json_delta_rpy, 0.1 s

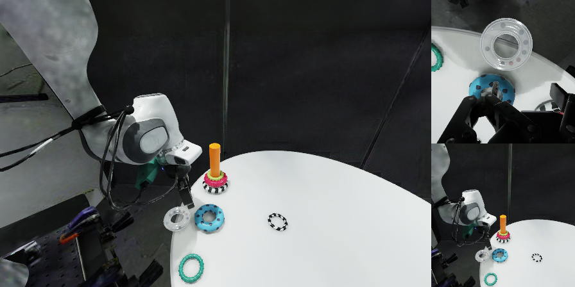R 455 -74 56, 13 -13 -98, 46 88 -6, 80. Camera 254 -417 473, 60 64 -48, 72 -69 -1

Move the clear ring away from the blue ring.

{"arm": {"position": {"x": -6.3, "y": -3.7, "z": -0.8}, "rotation": {"roll": 0.6, "pitch": 0.8, "yaw": 1.8}, "grip": 0.89}}
